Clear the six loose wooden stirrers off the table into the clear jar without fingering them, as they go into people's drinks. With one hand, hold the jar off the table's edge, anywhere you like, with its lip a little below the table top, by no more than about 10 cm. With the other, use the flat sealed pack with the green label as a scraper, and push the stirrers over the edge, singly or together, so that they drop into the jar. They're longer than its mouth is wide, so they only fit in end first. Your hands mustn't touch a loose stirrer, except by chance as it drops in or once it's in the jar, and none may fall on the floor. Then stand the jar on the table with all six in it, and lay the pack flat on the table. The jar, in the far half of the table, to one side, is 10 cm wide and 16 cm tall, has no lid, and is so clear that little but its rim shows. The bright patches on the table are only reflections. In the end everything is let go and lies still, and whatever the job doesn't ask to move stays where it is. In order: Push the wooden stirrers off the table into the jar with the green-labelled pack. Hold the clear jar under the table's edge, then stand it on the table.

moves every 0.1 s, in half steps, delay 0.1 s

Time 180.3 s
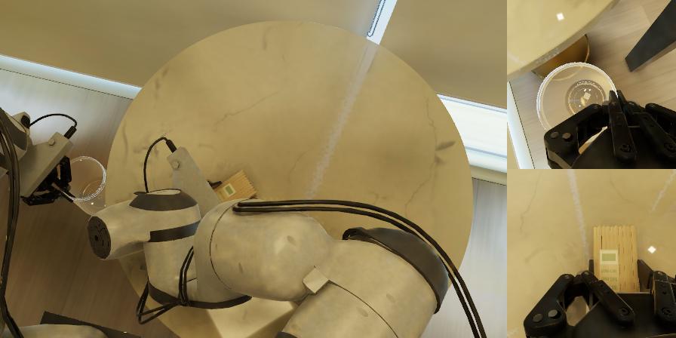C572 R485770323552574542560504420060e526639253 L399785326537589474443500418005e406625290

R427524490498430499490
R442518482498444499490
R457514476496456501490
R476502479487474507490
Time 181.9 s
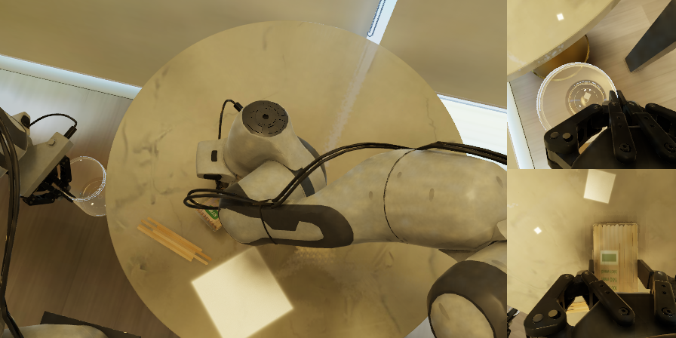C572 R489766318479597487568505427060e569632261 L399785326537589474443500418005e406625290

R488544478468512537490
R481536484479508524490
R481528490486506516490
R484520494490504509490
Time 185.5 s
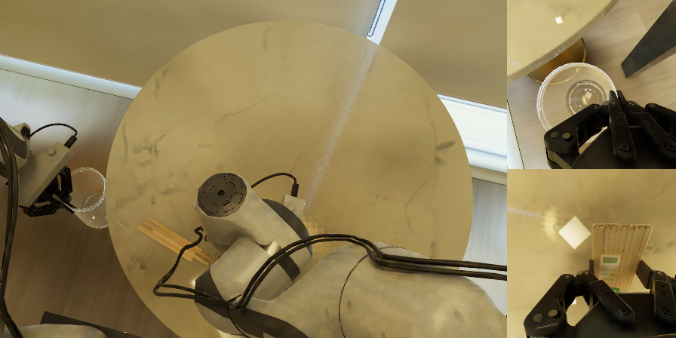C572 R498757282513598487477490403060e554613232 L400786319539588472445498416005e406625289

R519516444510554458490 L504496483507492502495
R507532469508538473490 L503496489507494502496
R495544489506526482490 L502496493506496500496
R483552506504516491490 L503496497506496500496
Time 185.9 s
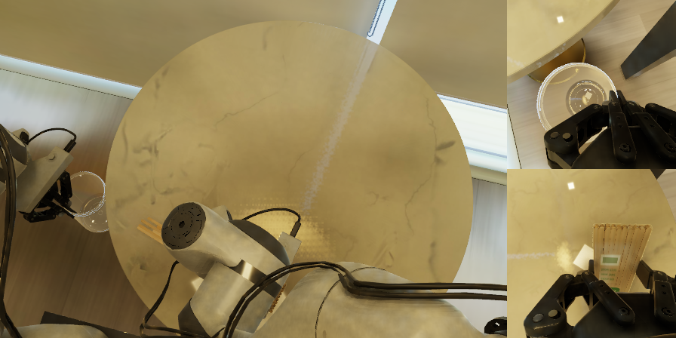C572 R501758273529595486453501411060e551613230 L400786317539588473447497415005e406624288

R475556515501510496490 L501496498506496500496
R460552523500506498490 L501498498506496500496
R449548527 L501498498506496500496
R436542533 L501498498506498500496
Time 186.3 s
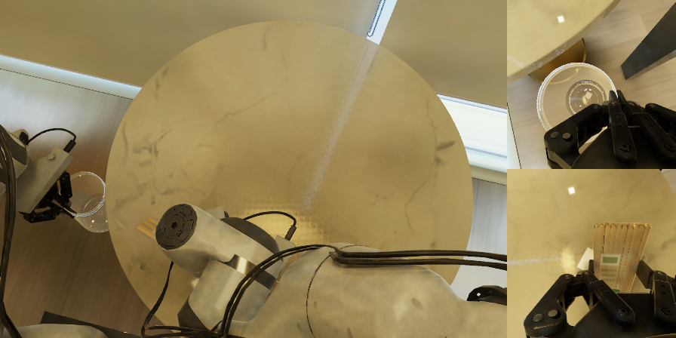C572 R500763275531594486450503413060e550616237 L400786316539588474448497414005e406623288

R428540535 L502498500506500500495
R425536536 L502498500
R421536539
R422534541
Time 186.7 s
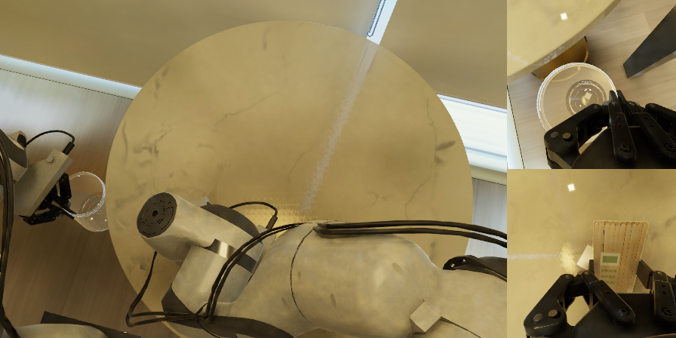C572 R491765280530594486450503413060e547621244 L400785316539589476449499414005e406623287

R422534543
R422536543501504496490
R422536543501504496490
R422538543501504496490
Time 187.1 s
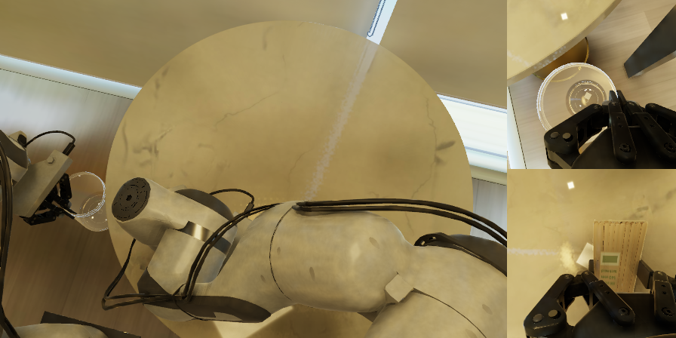C572 R481766285531594486450503413060e542627250 L401785316539589477449500414005e405622286

R424538542
R428538541
R432538540
R443536535
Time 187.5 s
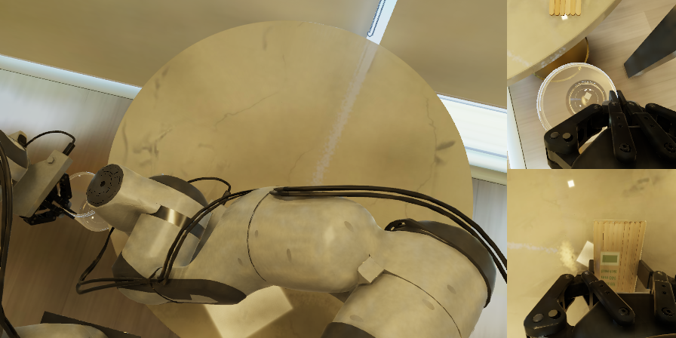C572 R472767291531594485450503413060e537633255 L401785316539589477449500414005e405622286

R452534529
R468530519
R482526511
R497522503
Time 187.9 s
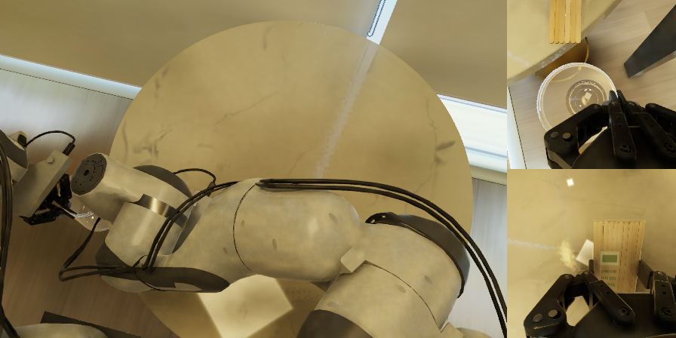C572 R466768294531594485450502414060e534638257 L401785316539589477449500414005e405622286

R507518496
R513514493
R516512492
R516512492
R516512492
R515512492
R514512490
R513512493
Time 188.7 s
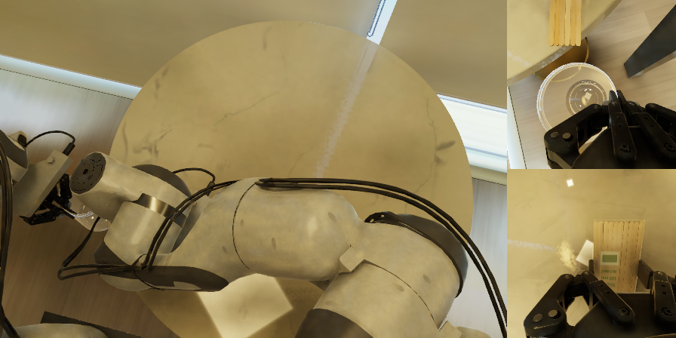C572 R466768294531594485450503414060e534638258 L401785316539589477449500414005e405622286

R509510494
R503508497
R500506500
R496504501
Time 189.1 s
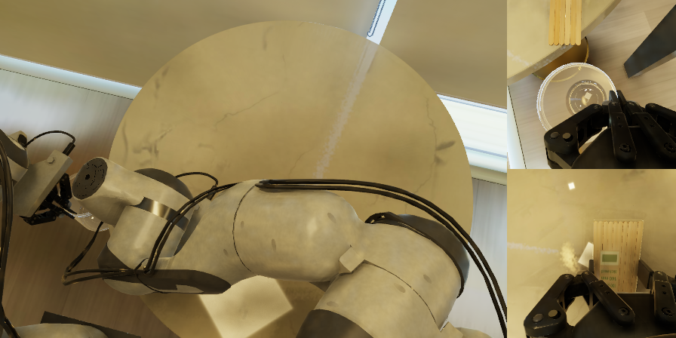C572 R468769293533593485449504414060e534638258 L401785316539589477449500414005e405622286

R495502503
R495502503
R494502501
R494500501
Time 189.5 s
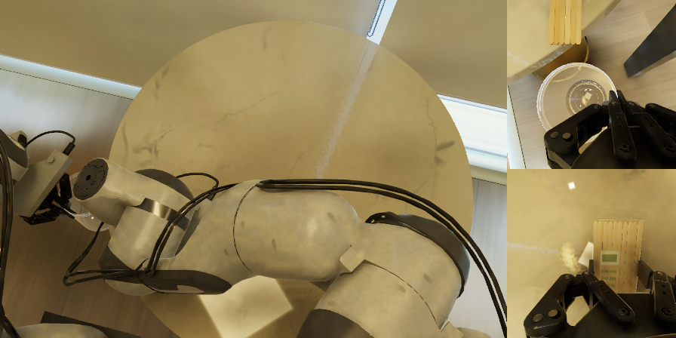C572 R468769293533593485449504414060e534638258 L401785316539589477449500414005e405623287

R494500501
R496500501
R496500501
hold
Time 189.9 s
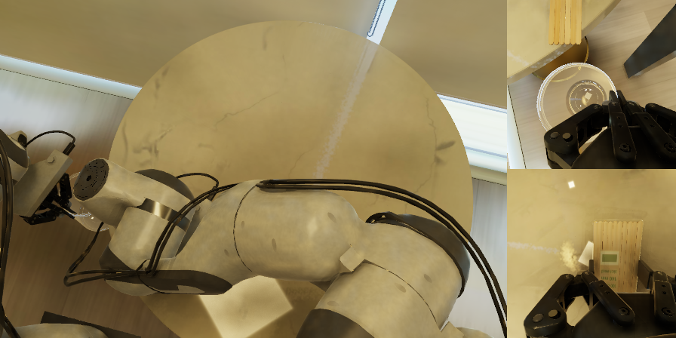C572 R468769293532594486449504414060e534638258 L401785316539589477449500414005e405623287

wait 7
R498502500
R498506500
R502518500498500499490
R503528497497500495490
R502536500496500493490
R500542500496500493490
R493540504496500491490
R486534510496500491490
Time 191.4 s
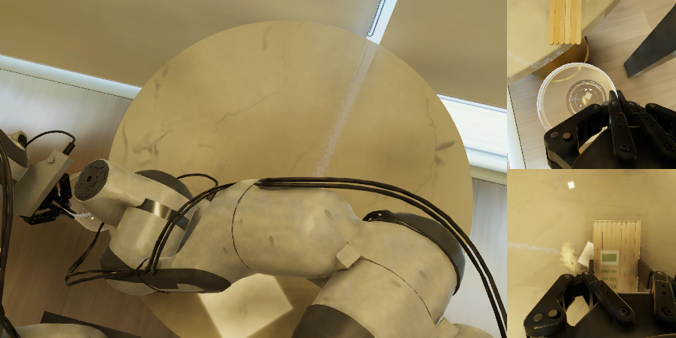C572 R467772293533593485449504414060e533640259 L401785316539589477449500414005e405623287

R477524516496500493490
R470518520498500492490
R469514522498500492490
R469512524498500492490
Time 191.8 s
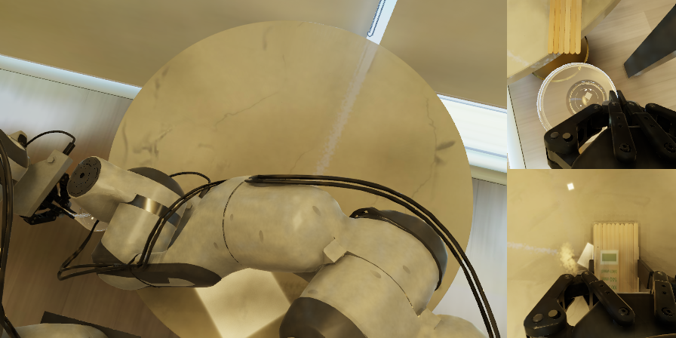C572 R464774295534593484449504414060e530644261 L401785316539589477449500414005e405623287

R469510524498500492490
R469510524496498493490
R467510525496498493490
R467512525496498493490
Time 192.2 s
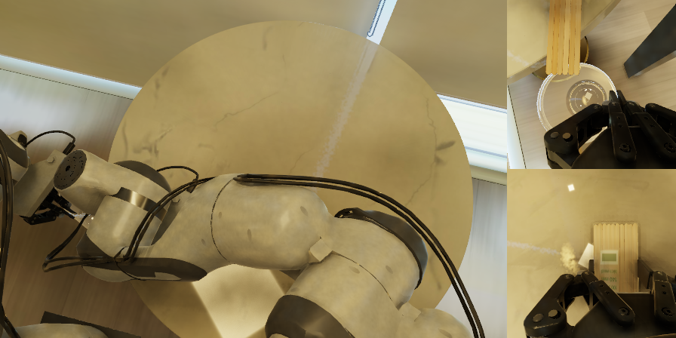C572 R459774298535592484448505415060e526649261 L401785316539589477449500414005e405623287

R467512525497498495490
R467512525497496495490
R465514525495496495490
R465514525495496495490
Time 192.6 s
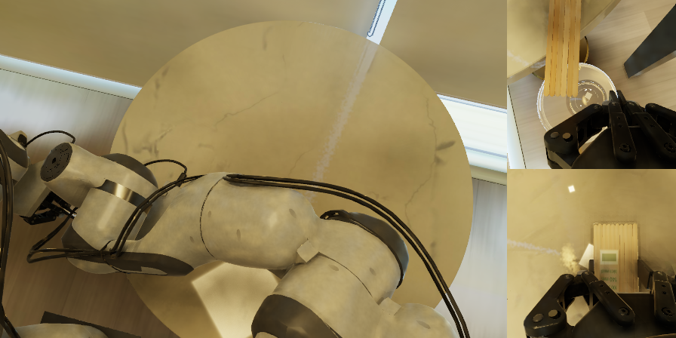C572 R454774301536592483448505415060e523654262 L401785316539589477449500414005e405623287

R463514526495496495490
R463514526495496495490
R465508523495498495490
R468502521495498497490
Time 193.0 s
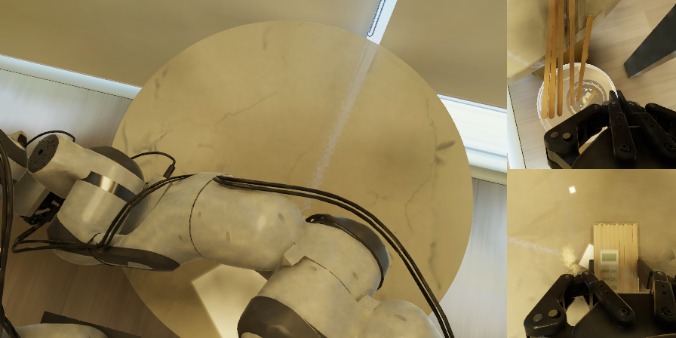C572 R450774304537591483448505415060e519660262 L401785316539589477449500414005e405623287

R477488514
R485474508495496497490
R492468502495496497490
R498466499495496497490
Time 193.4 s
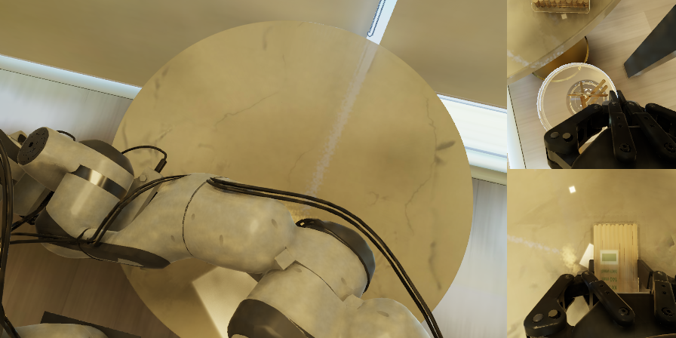C572 R446773307537591483448506415060e516664262 L401785316539589477449500414005e405623287

R499476496495496497490
R502482493495496497490
R504486491495496497490
R506488490495496497490
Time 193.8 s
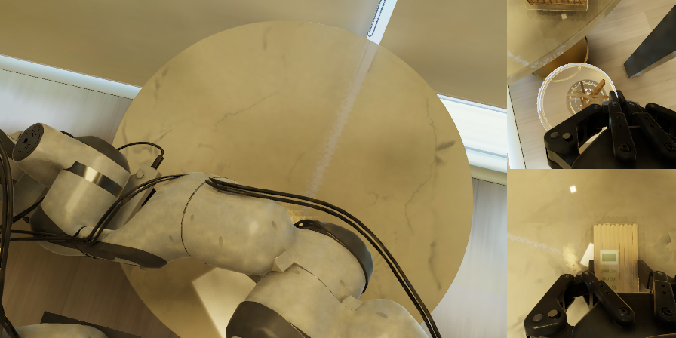C572 R445771308537591483448506415060e515664261 L401785316539589477449500414005e405623287

R506488490493496498490
R506488490493496498490
R504488493495496497490
R503490497
R501492498
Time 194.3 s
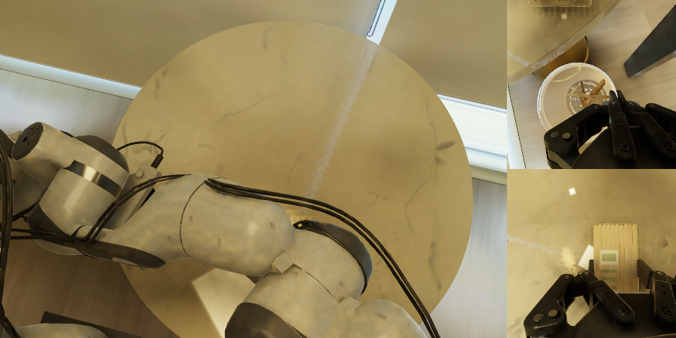C572 R446770306538590482449504414060e515664261 L401785316539589477449500414005e405623287

R502496500
hold
hold
hold
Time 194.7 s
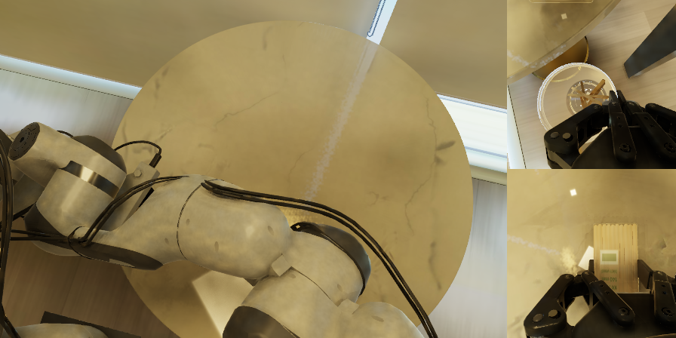C572 R446769306539590482450504414060e514664260 L400785316539589477449500414005e405623287

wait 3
R507496494 L498492500
R512492491 L496486499
R532484479 L487468499
R548476471 L481452499
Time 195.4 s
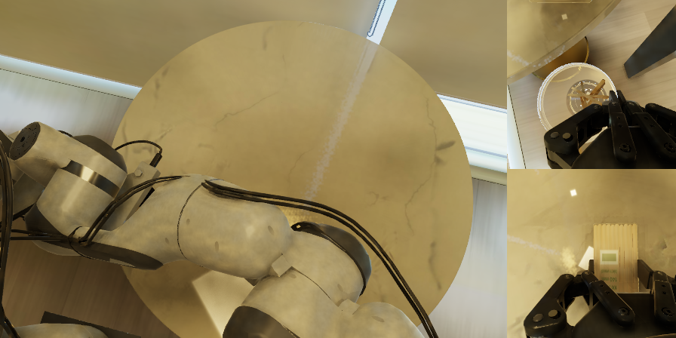C572 R446769306540590482450505414060e515663260 L400785316539589477449500414005e405622286

R570476457 L477420498
R584478448503502503490 L476394494
R596486438503502505490 L483362492
R604494430506502507490 L491340490
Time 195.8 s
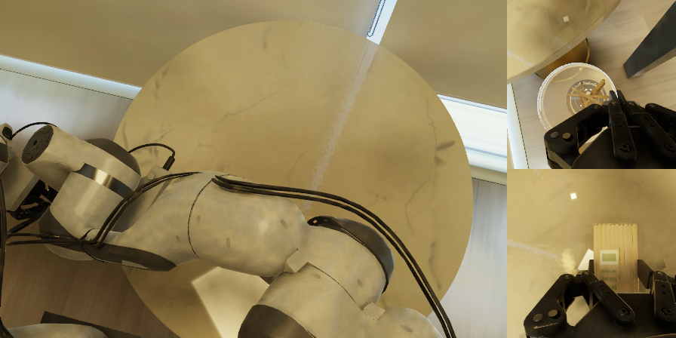C572 R454766303540590481450504413060e520654260 L397775317541588477449501414005e405617278

R605500426506502507490 L499324490
R602502424508504506490 L503318489
R588506432507504504490 L514328488
R571510440507502504490 L522344490501500506496
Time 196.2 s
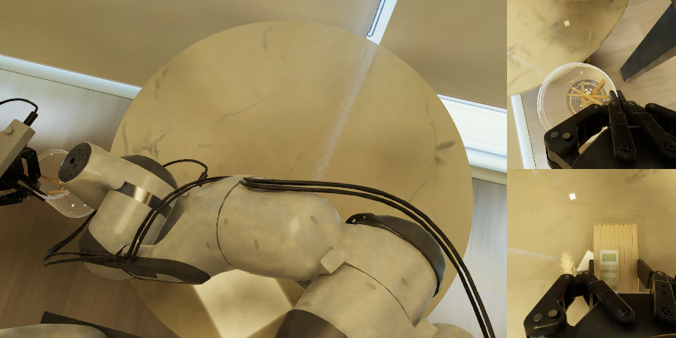C572 R468767295539590481450503413060e529641258 L396751318541588476449501414005e407609257

R544518456505502505490 L547384498501500506496
R523528469505502505490 L568418507500500508496
R507532480505502505490 L598460518498502509496
R498534490505502505490 L620490525496502509496
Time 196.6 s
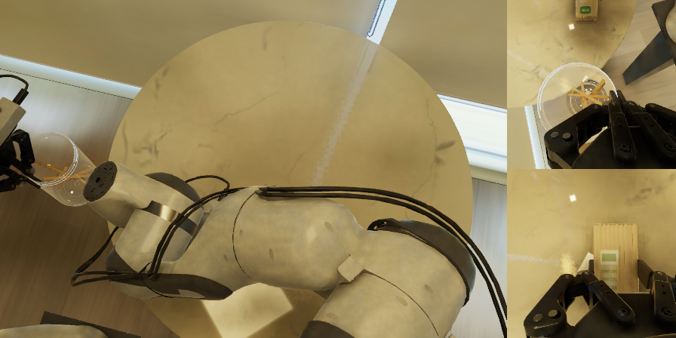C572 R477770289539590481450503413060e533636255 L403732318542588478450503414005e410607240

R493528496505502505490 L636508531498502507496
R490526501505502505490 L642516538
R488520501505502505490 L628524540501498506496
R488518501507502504490 L613528539501496506496
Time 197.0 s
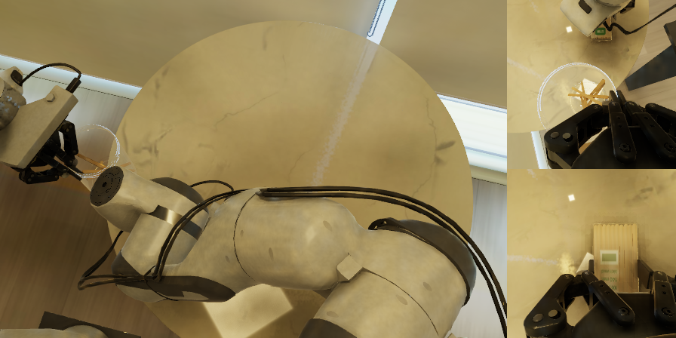C572 R477772288538590481450503414060e534636255 L424730322541588476447501415005e412607238

R488516501507500504490 L581540535501496506496
R488514501507500502490 L557550531501496504496
R490512501505500503490 L529554526
R488512503505500503490 L511556520
